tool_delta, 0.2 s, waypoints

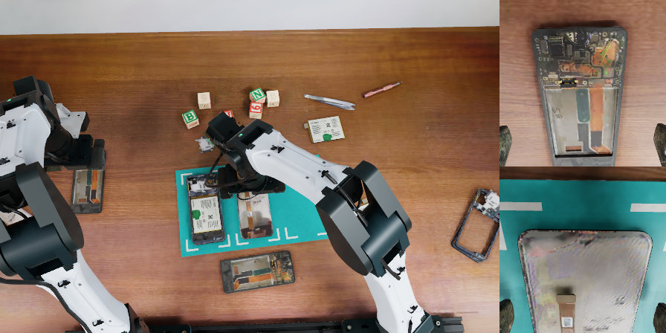R 17 884 278, 3 100 -2, 99 -2 12, 90. L -359 849 319, 1 100 0, 100 0 5, 91. Camera 907, 1 94 35, 100 -1 0

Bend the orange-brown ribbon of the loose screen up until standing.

R512488484502501500501 L500500500500500499501
